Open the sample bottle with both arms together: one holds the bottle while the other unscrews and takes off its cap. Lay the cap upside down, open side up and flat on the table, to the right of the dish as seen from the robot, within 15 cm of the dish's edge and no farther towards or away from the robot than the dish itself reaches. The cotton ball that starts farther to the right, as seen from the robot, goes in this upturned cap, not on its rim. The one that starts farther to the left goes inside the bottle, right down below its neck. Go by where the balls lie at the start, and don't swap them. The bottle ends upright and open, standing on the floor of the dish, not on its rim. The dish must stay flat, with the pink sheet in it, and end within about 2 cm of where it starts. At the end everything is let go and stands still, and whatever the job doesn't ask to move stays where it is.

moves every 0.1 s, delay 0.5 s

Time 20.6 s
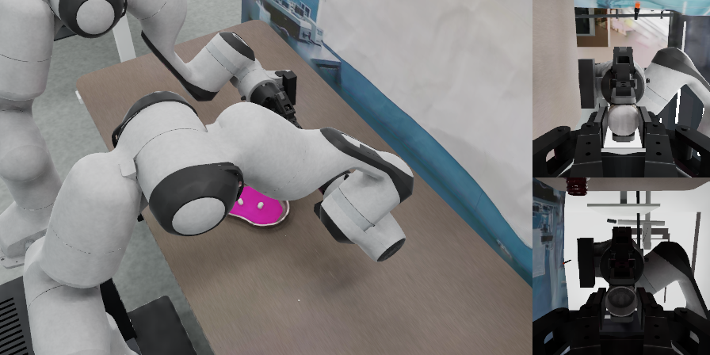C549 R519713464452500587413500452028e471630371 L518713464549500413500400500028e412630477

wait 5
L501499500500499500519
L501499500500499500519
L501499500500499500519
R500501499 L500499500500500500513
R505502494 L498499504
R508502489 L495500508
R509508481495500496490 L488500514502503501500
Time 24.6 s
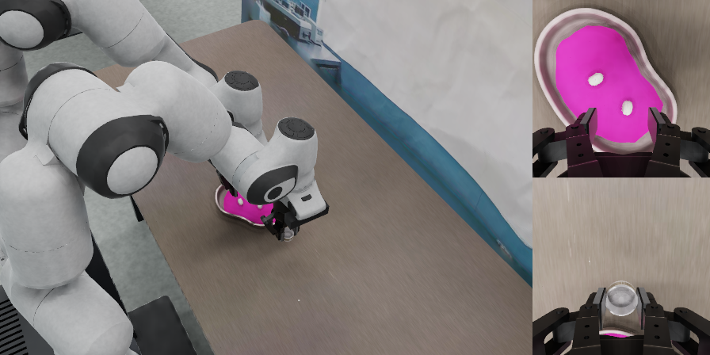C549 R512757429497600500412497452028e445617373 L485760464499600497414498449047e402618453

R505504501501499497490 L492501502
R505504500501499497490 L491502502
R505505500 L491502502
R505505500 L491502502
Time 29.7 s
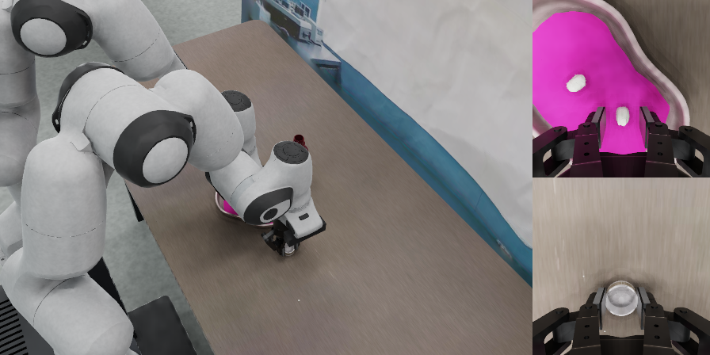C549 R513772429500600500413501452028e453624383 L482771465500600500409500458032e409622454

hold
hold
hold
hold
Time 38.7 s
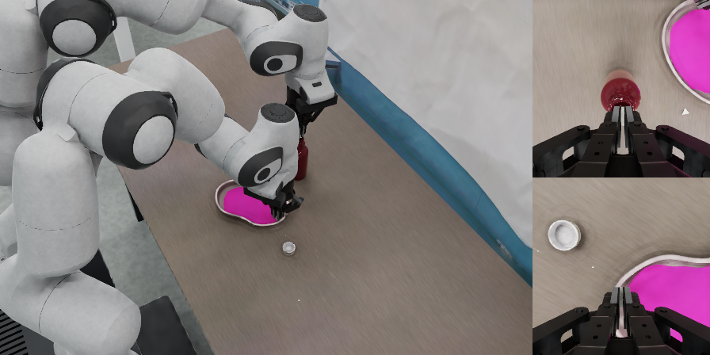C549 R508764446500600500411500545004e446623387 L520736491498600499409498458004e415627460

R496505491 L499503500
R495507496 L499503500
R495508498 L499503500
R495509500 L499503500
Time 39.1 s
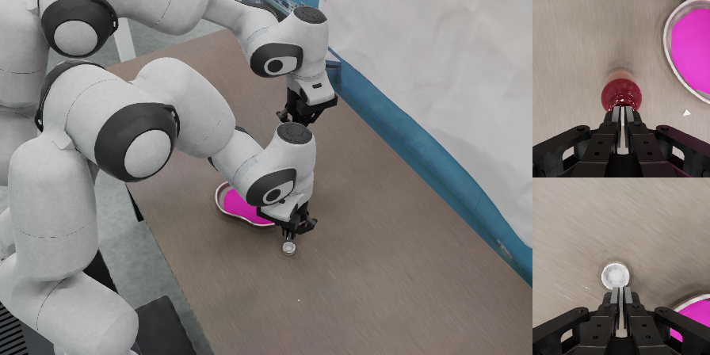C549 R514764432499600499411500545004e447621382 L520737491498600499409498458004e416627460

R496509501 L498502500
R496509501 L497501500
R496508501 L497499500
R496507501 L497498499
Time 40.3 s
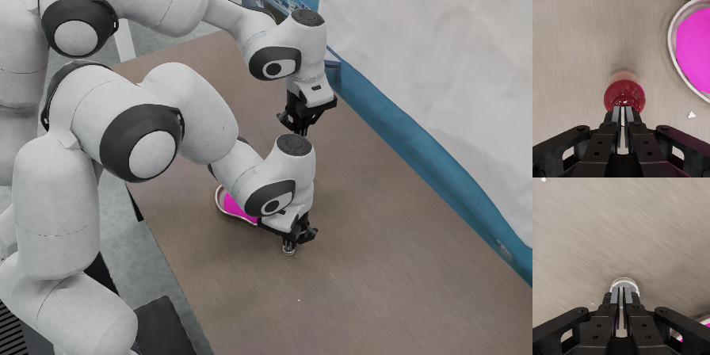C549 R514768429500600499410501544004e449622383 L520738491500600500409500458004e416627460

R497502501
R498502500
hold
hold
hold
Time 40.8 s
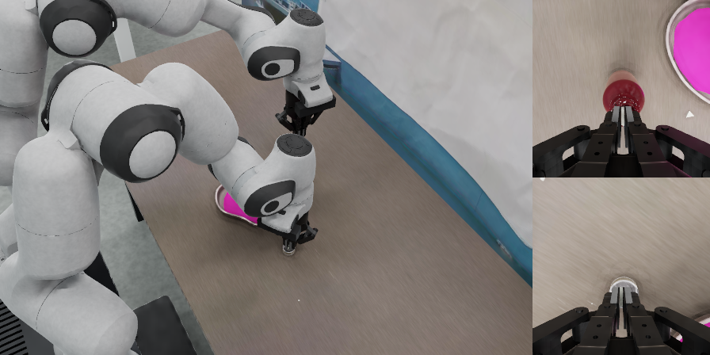C549 R514768429500600500410500544004e449622383 L520738491500600500409500458004e415627460

hold
R498499500500500500528 L500499500500500500538
R499499500500500500528 L500499500500500500539
R499499500500501500526 L500499500500500500536
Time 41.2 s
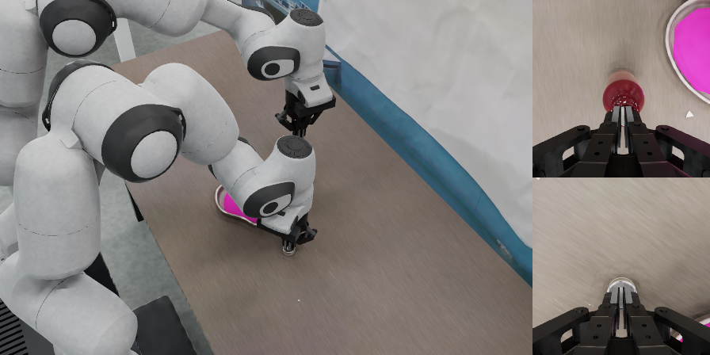C549 R514768429499600500410499544004e449623383 L520738491500600500409500458004e415627460

R499499500500501500516 L500499500500500500527
R499499500500501500507 L500499500500500500518
L500499500500500500510
hold
hold
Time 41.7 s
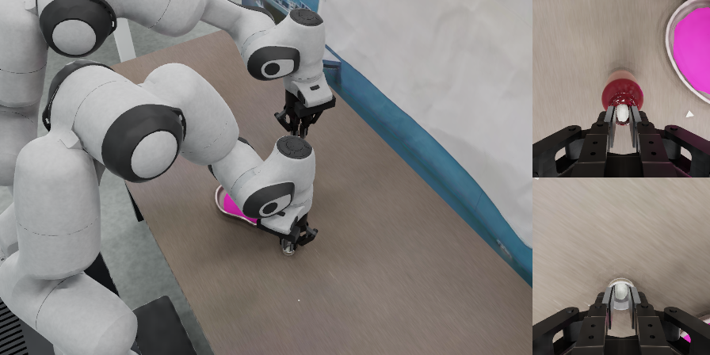C549 R513769429499600500410499544020e449623383 L519738491500600500409500458019e415627460

hold
hold
hold
hold
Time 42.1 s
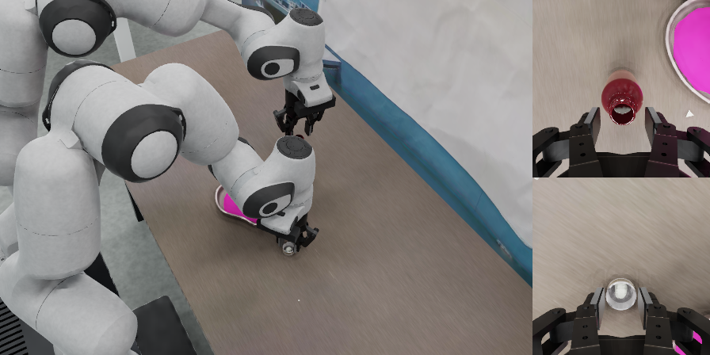C549 R513769429499600500410499544032e449623383 L520738491500600500409500458042e415627460

hold
R499495500 L500504499
R499490500 L500509499
R500477501 L500511500
R499466500 L501512501
R498456499 L503511501
R497450497 L504511502
R497453496 L505510502
R497459495 L506509502
R497470494 L506508502
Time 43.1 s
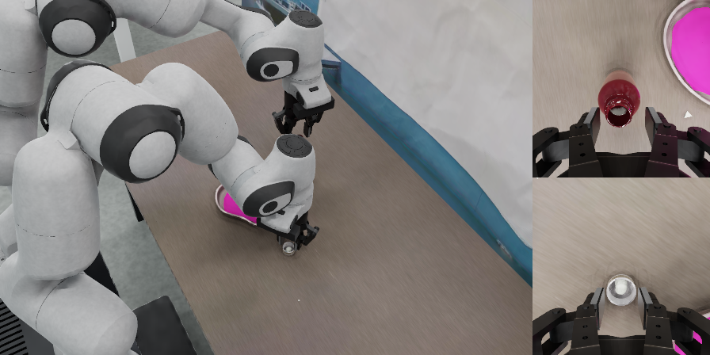C549 R514767430500600501411499545032e448622382 L519739491499600500409499458042e415627460

R497480493497499500500 L506507501
R497489493497499500500 L506506501
R497494493497499500500 L506506502
R498497493497499501500 L506506502
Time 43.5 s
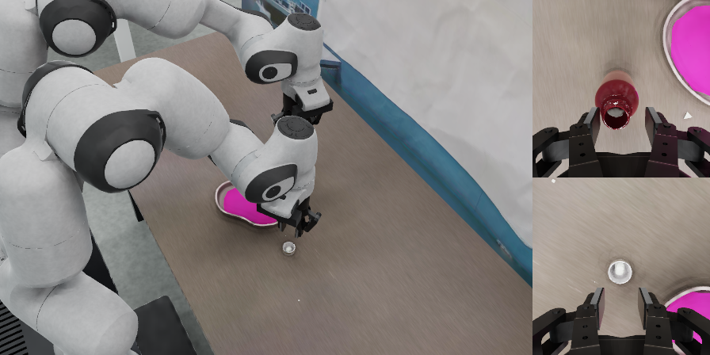C549 R514754431500600502411499545032e444617375 L518740491499600500409499458042e415627460

R498497493497499501500 L506506502
R499497493497499501500 L506506502
R499496494497499500500 L506506502
R499496494497499500500 L505505502
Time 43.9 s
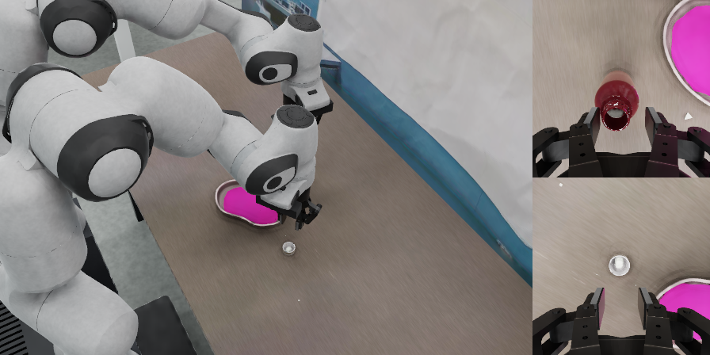C549 R514749432500600503411499545032e441615371 L518741491499600500409499458042e415627460

R499496494497499500500 L504504501
R499496494497499500500 L504501501
R499496494497499500500 L504499501
R499496495 L504498501
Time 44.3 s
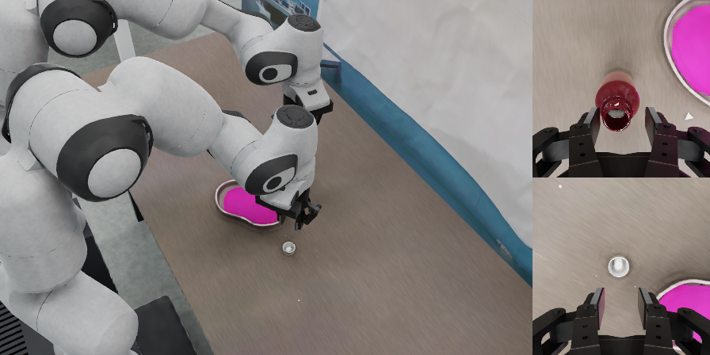C549 R514749431500600503411499545032e441615370 L518741491500600500409499458042e415627460

R499497496 L504498501
R499497496 L504498501
R499497497 L503499501
R499498498 L503499501
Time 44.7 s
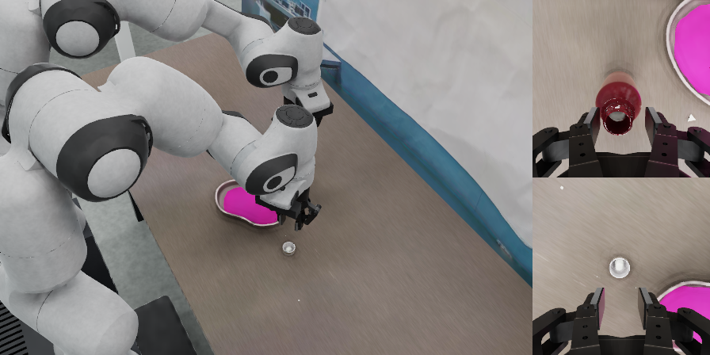C549 R514749431500600502411499545032e441615370 L519743491500600500409500458042e416628460

R499498498
R499499498
R500499498
R500498497
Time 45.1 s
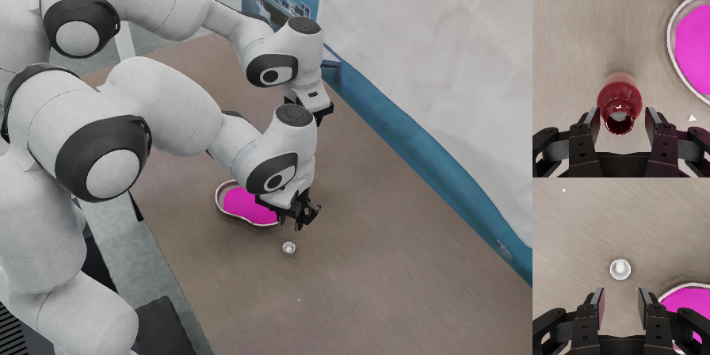C549 R514748430500600501411500545032e441615370 L519742491500600500409500458042e416628460

R500499497
R500499498
R499499498
R499499498
R499499498
R499499498
R499499498 L498500500500500501460
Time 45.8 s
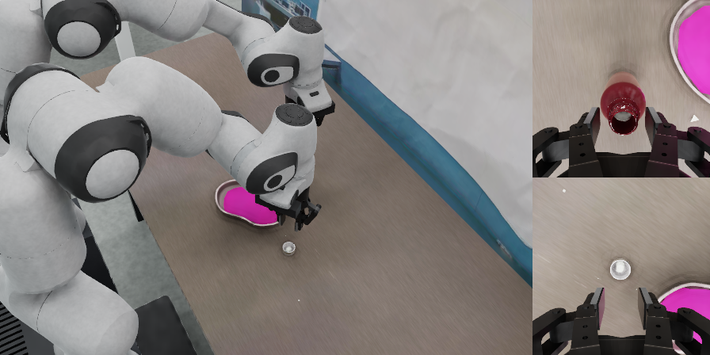C549 R513748430500600501411500545032e441615370 L520742491500600500409500458042e417628461

R500498498 L499500500500500500460
R500498499 L499500500500500500461
L499500500500500500470
L499500500500500500476
L499500500500500500476
L499500500500500500476
hold
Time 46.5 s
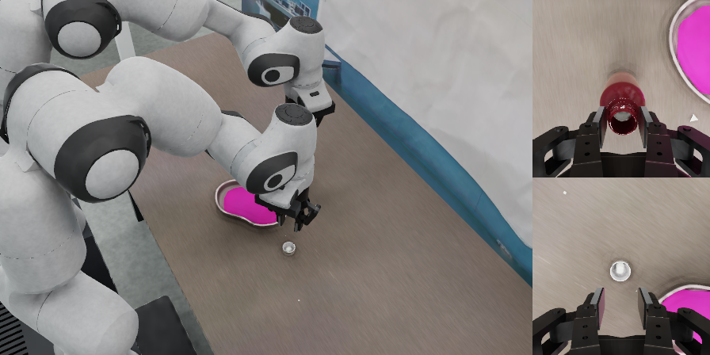C549 R513748430500600500410500545032e441615370 L520742491500600500409500458027e417628461

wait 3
L499495499
L499490499
L497479497
L494469494
L483463485
L473461476
L456471462
L441482451
L434492446
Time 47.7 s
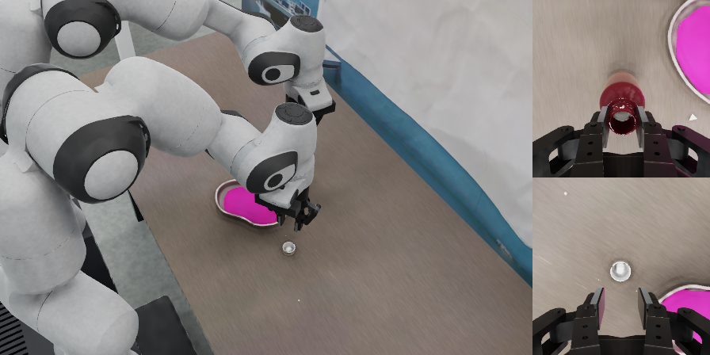C549 R513748430500600500410500545032e441615370 L520741491499600500409499458024e416628460

L433498446
L441502455502498498490
L448504463503498497490
L461508476503498497490
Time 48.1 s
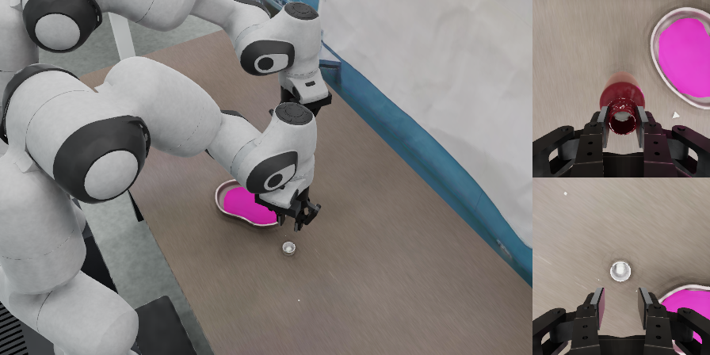C549 R513748430500600500410500545032e441615370 L515732485499600499409499459024e409623458

L472512485502498497490
L482512493502498497490
L489512497502498497490
L494507498502499497490
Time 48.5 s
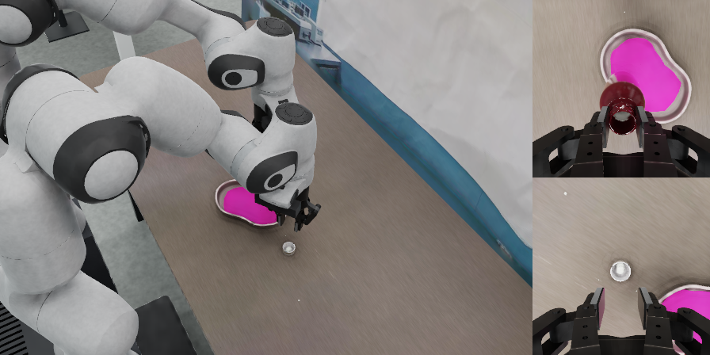C549 R513748430500600500410500545032e441615370 L499731469497600498409496460024e396616453

L496503499502499497490
L497501499502499497490
L498500499502499497490
L497500499502499498490
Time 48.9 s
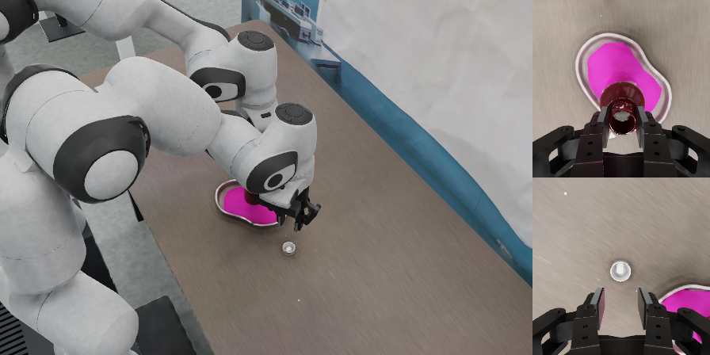C549 R513748430500600500410500545032e441615370 L492735464497600498409497459024e391614451

L497500499502499498490
L497500499502499498490
L497500499502499498490
L497500499502499498490
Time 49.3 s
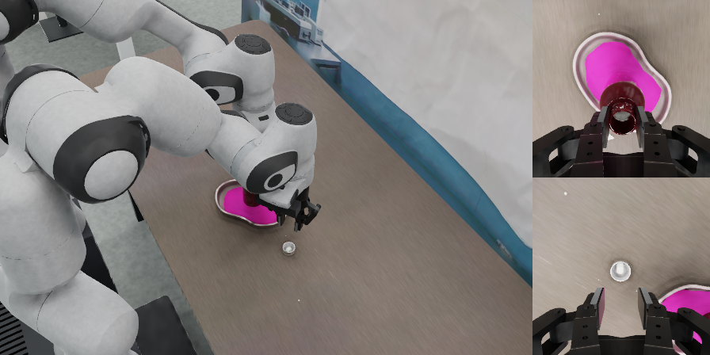C549 R513748430500600500410500545032e441615370 L491736464498600498409497459024e391614451

L497500499502499498490
L497499499
L497499499
L497498500
L498498501
L499498502
L499498502
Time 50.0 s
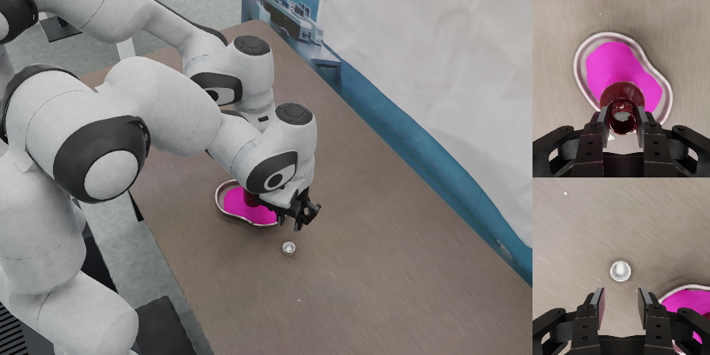C549 R513748430500600500410500545032e441615370 L491736464499600499409498459024e391614450

L499499502
L499499502
L499499502
L499499502
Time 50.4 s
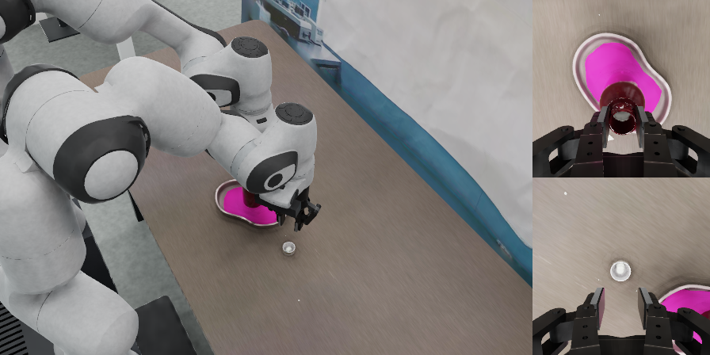C549 R513748430500600500410500545032e441615370 L491736463499600500409499459024e390614450

L499499502
L499499502
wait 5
L500505500
L500509500
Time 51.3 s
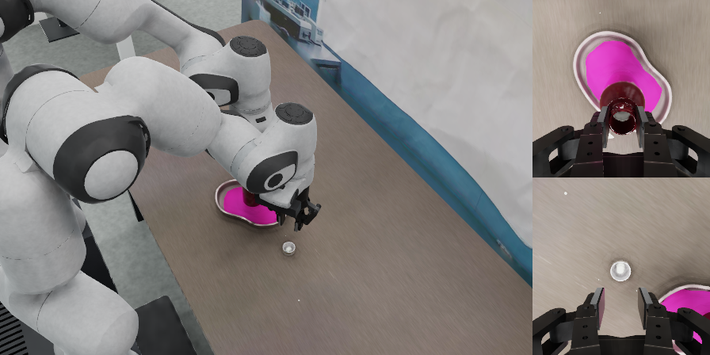C549 R513748430500600500410500545032e441615370 L491736464500600500409500458024e389613450

L500512500
L501513500
L502512500
L504512500
L504510500
L504509500
L504508500
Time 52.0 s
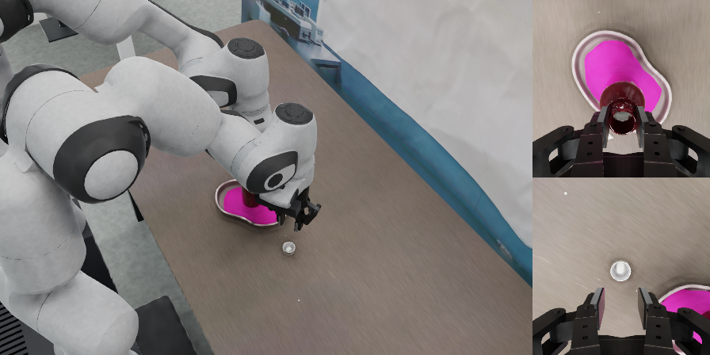C549 R513748430500600500410500545032e441615370 L490737464500600500409500458024e389613450

L504507501
L504506501
L504505501
L504505501
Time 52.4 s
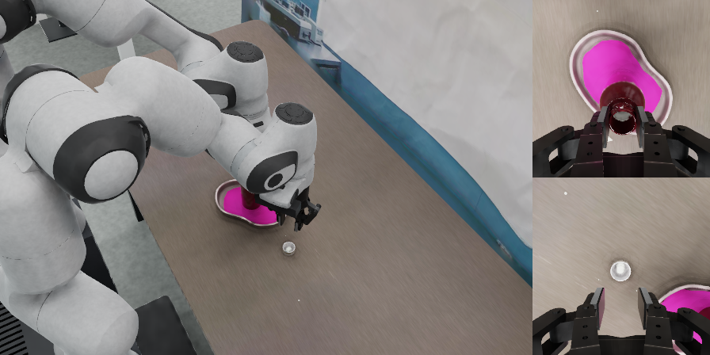C549 R513748430500600500410500545032e441615370 L490739464500600500409500458024e390614450

L504505501
L504505500
L504505500
L504504500
L504503501
L504503501
L504503501
L504503501
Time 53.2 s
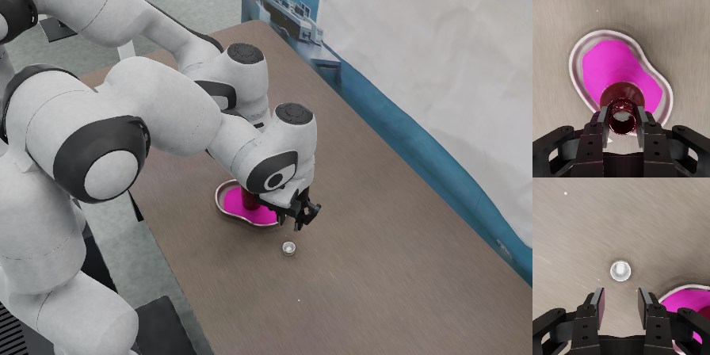C549 R513748430500600500410500545032e441615370 L490740464500600500409500458024e391614450

L504503500
L504503500
L504502500
L504502500
L504501501
L504501500
L504501500
L504501501
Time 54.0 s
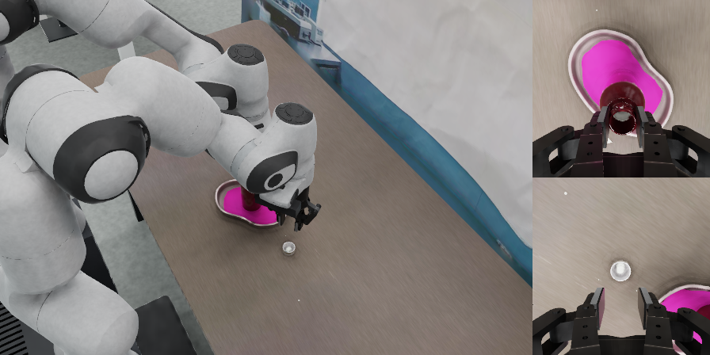C549 R513748430500600500410500545032e441615370 L490741464500600500409500458024e391614450

L504501501
L504501500
L504501501
L504501501
L504501501500500500523
L504501500500500500523
L504501500500500500523
L503501500500500500516
L503495500500500501508
L503490500
L500478506
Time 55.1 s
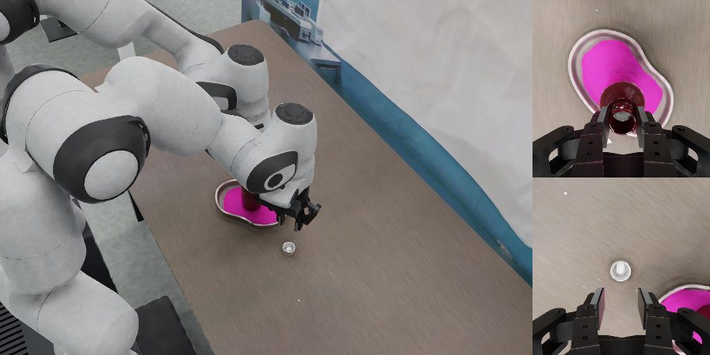C549 R513748430500600500410500545032e441615370 L490741464500600500409500458027e391614450

L497467511
L490462522
L485461531
L482468535
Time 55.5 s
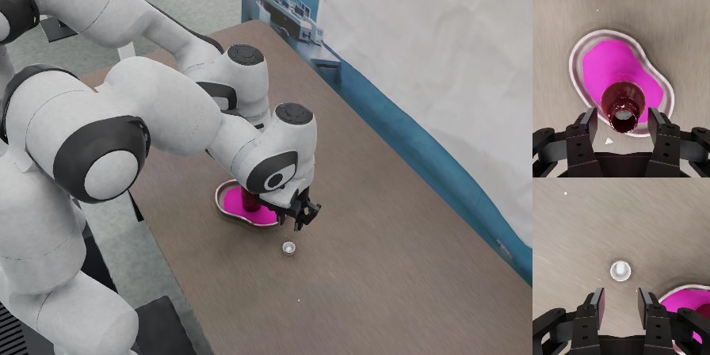C549 R513748430500600500410500545032e441615370 L490740464501600500409501458047e391614450

L481476535
L483484526
L486490517
L489494508499502502500
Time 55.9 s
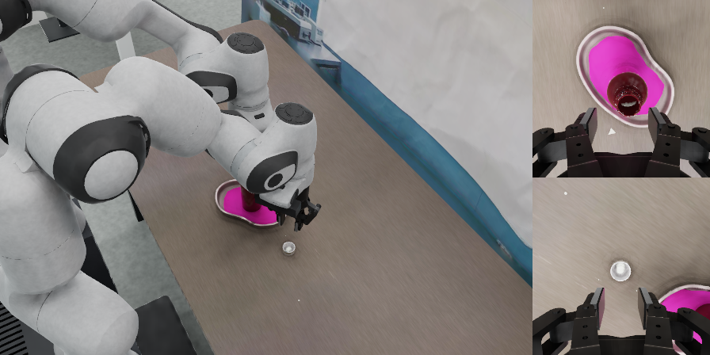C549 R513748430500600500410500545032e441615370 L490734467501600501410501457047e388613450

L491497502499502502500
L492497500499502502500
L492497500499503502500
L493497500499503502500
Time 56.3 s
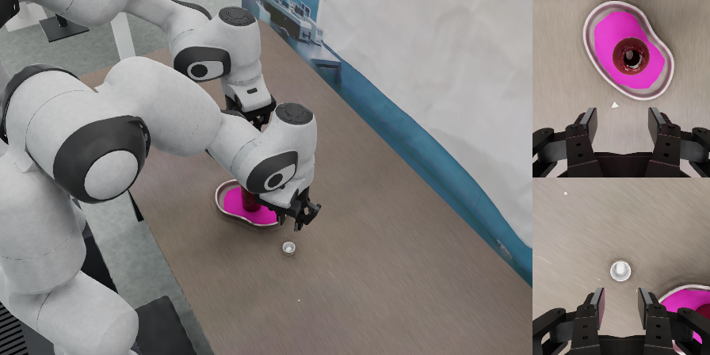C549 R513748430500600500410500545032e441615370 L486727477501600501410502456047e382612451

L493497500499502501500
L493497500
L493497500
L493497500
L493497500
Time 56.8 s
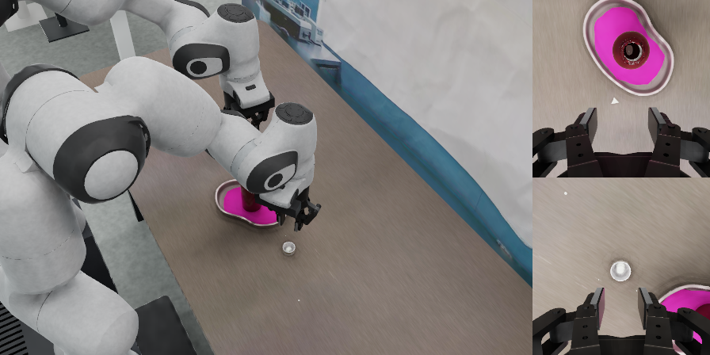C549 R513748430500600500410500545032e441615370 L486727478501600501410502456047e381612451

L493497500
L495497500
L497498499
L499499498
L500500497
L500500497
L500500497
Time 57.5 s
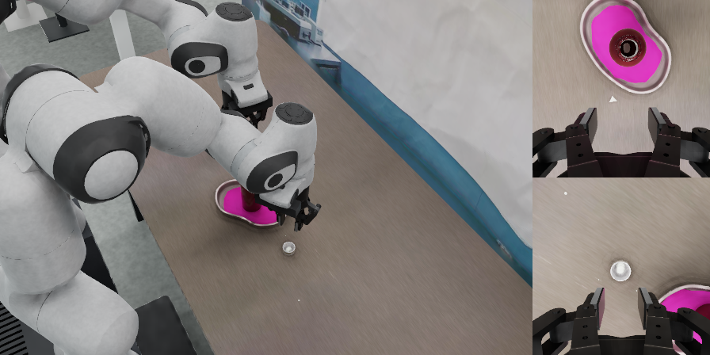C549 R513748430500600500410500545032e441615370 L484726479501600501410501457047e381611451

L500500498
hold
hold
hold
hold
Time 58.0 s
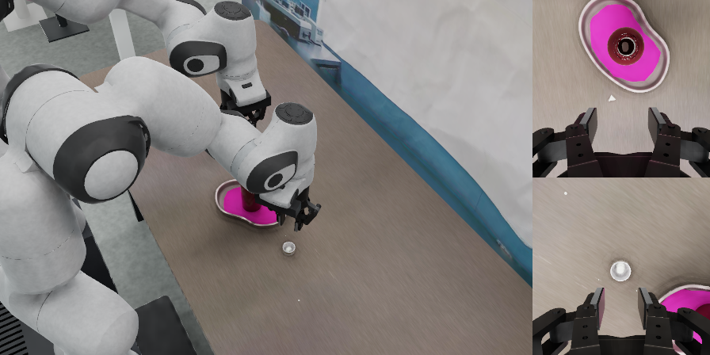C549 R513748430500600500410500545032e441615370 L484726479501600501409501458047e380611451

hold
hold
hold
hold
hold
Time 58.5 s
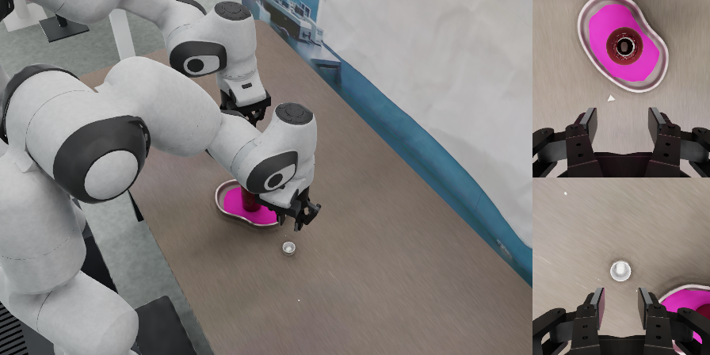C549 R513748430500600500410500545032e441615370 L484726479500600501409501458047e380611451

hold
hold
hold
hold
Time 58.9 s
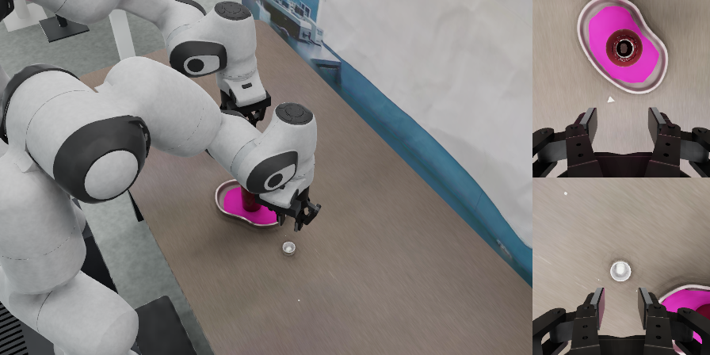C549 R513748430500600500410500545032e441615370 L484726478500600500409500458047e380611451

done
